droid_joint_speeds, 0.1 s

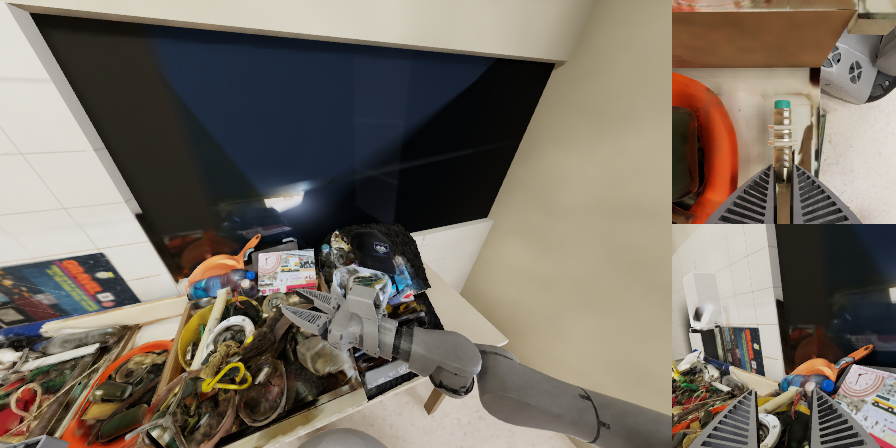R joints -52 -65 -45 -142 44 0 1, 360 126 313, 43 90 -8, 89 -43 -10, 47. L joints 147 53 -60 -108 -1 -4 -55, 113 545 54, 6 -15 -99, -94 -34 -1, 13. Base. Camera 51 24 711, 86 0 -50, 0 -100 0

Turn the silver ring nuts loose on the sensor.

[0.00, 0.00, 0.00, 0.00, 0.00, 0.00, 0.00, 0.59, 0.02, -0.03, -0.06, -0.03, -0.02, -0.01, -0.05, 1.00, 0.000, 0.000, 0.00]
